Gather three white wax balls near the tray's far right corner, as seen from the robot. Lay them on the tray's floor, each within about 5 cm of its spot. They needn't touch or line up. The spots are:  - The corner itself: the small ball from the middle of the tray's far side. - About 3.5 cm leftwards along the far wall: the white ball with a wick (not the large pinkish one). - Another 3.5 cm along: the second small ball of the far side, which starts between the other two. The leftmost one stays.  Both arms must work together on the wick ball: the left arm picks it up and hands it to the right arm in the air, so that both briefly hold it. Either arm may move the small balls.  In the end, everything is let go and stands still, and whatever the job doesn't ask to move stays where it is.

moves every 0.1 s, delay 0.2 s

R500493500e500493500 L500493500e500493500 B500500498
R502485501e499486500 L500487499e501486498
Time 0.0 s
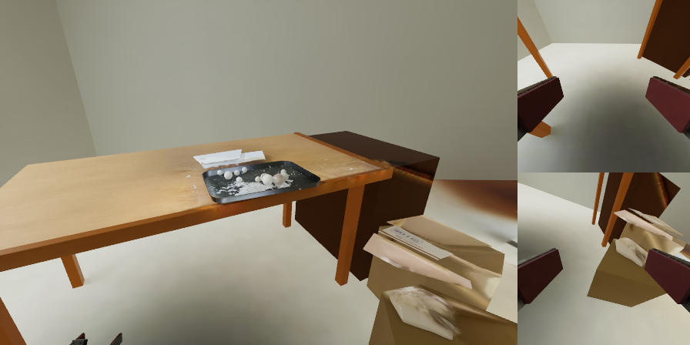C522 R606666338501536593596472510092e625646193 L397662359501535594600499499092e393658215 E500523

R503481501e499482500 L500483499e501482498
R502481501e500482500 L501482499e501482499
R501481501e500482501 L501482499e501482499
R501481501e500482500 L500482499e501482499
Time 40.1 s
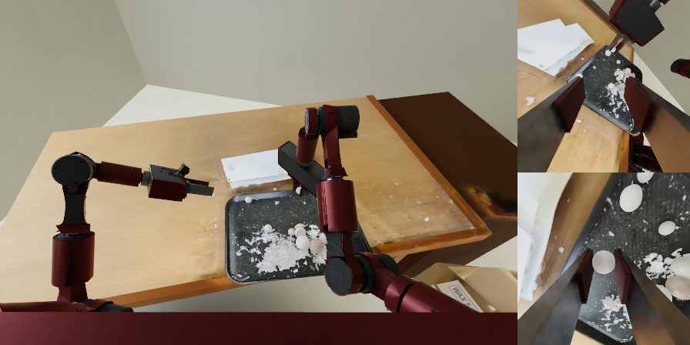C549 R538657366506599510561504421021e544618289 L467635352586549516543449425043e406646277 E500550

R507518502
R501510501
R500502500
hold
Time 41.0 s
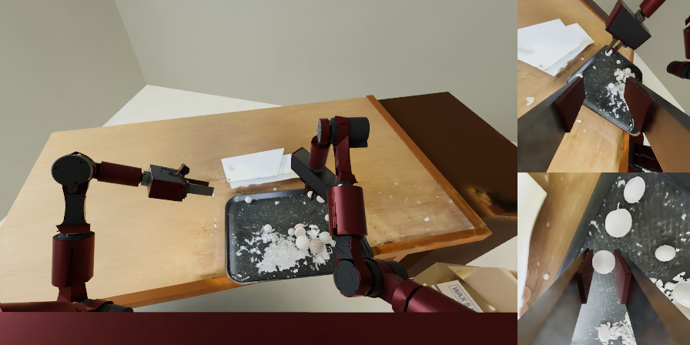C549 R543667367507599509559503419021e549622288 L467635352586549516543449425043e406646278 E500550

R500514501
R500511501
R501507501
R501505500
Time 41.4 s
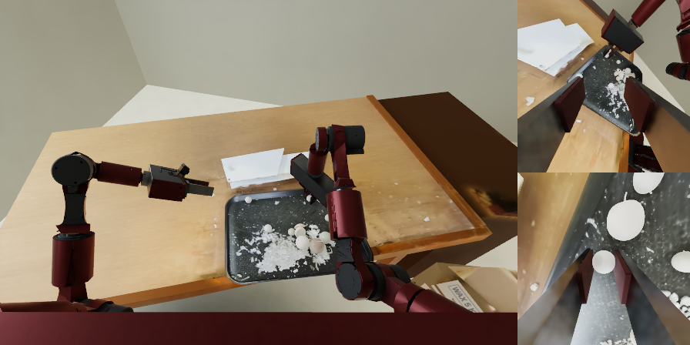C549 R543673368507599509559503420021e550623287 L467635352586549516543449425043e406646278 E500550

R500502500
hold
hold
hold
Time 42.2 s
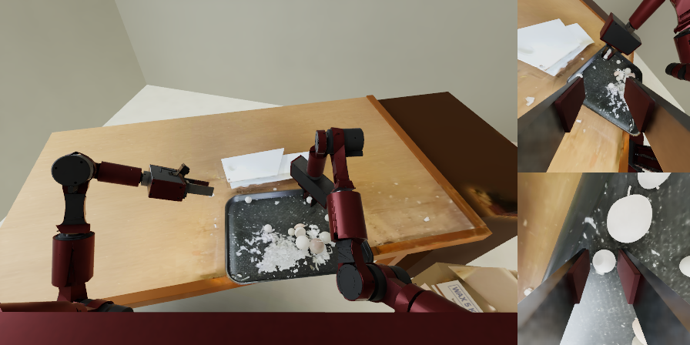C549 R543675368507599509559503420033e550624287 L467635352586549516543449425043e406646278 E500550

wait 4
R500494500
R499489499
R499480499
R500472498
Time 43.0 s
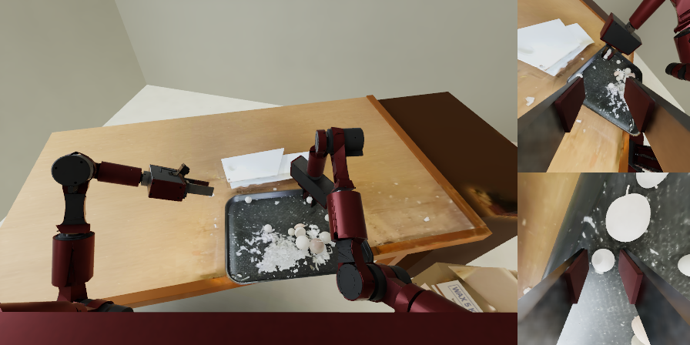C549 R544673368507599509559503419032e550623288 L467635352586549516543449425043e406646277 E500550

R511464497
R522459496
R533464496
R542471496
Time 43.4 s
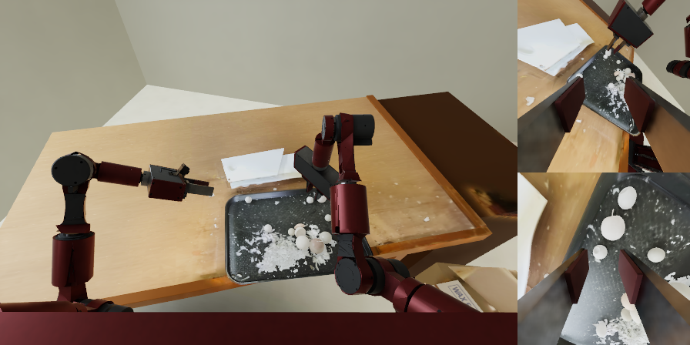C549 R547659366507599509559503419032e551621290 L467635352586549516543449425043e406646277 E500550

R542479496
R539484497
R527490498
R518493499
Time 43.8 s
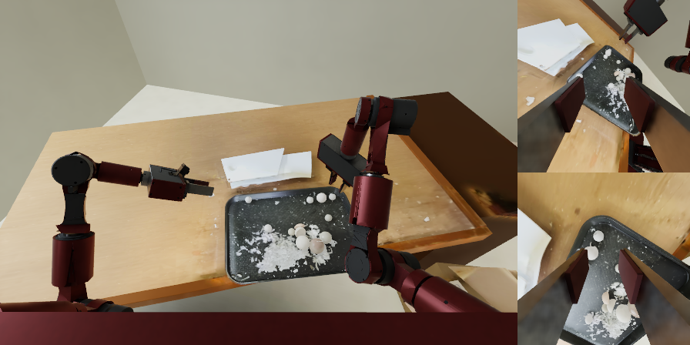C549 R564649365507599509559503420032e557622294 L467635352586549516543449425043e406646278 E500550

R508496499
hold
hold
hold
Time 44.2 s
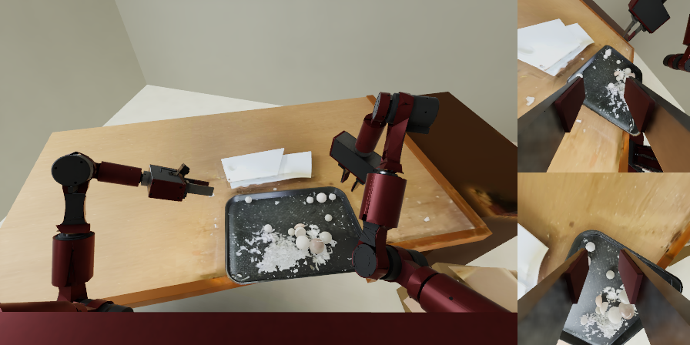C549 R569647364507599509559503419032e560622296 L467635352586549516543449425043e406646278 E500550

hold
hold
hold
hold
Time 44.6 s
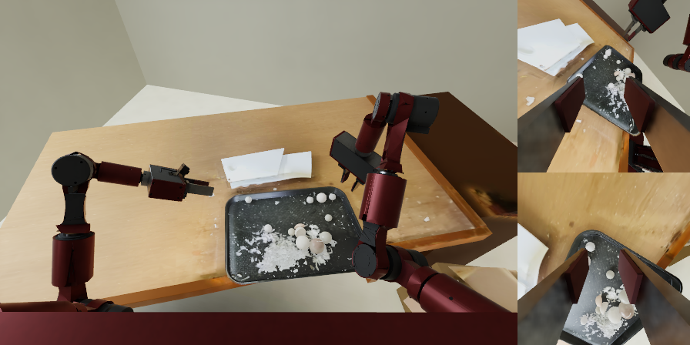C549 R569647364507599509559503419032e560622296 L467635352586549516543449425043e406646278 E500550

hold
hold
hold
hold
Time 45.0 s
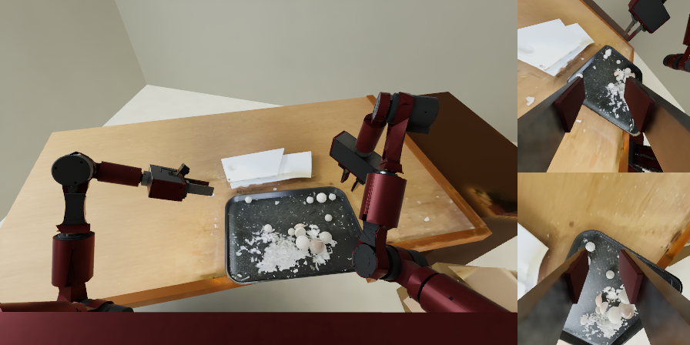C549 R569647364507599509559503419032e560622296 L467635352586549516543449425043e406646278 E500550

hold
hold
hold
hold
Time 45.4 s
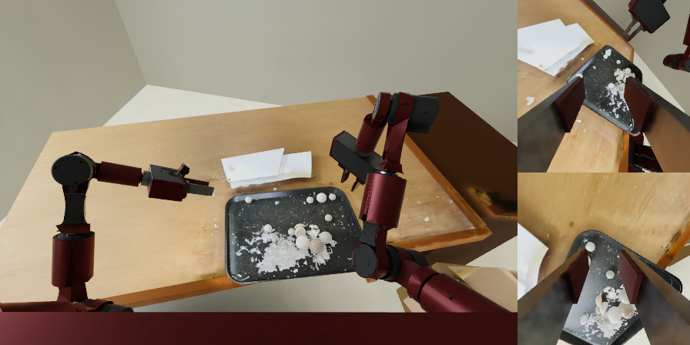C549 R569647364507599509559503419032e560622296 L467635352586549516543449425043e406646278 E500550

done
